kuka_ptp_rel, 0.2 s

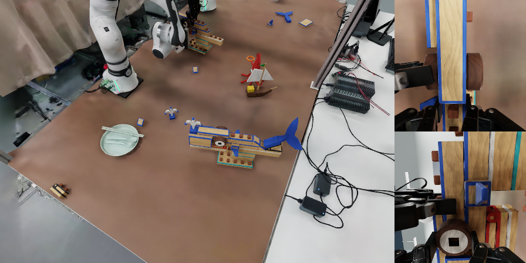R joints 56 17 3 -160 145 94 -89, 112 -14 160, -9 100 -2, 0 -2 -100, 51. L joints -19 10 -55 -129 11 135 102, 157 17 169, -1 -1 -100, 6 100 -1, 32. Camera 838 -1160 901, -28 50 -82, 88 48 -1

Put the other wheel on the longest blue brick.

R: PTP_REL {A1 -0.38, A2 -0.66, A3 -0.47, A4 -1.37, A5 -0.79, A6 -0.39, A7 -0.16}
R: GRIP(11.3)
L: PTP_REL {A1 0.36, A2 -0.98, A3 -0.48, A4 0.23, A5 -0.97, A6 -0.46, A7 0.60}
L: GRIP(0.8)
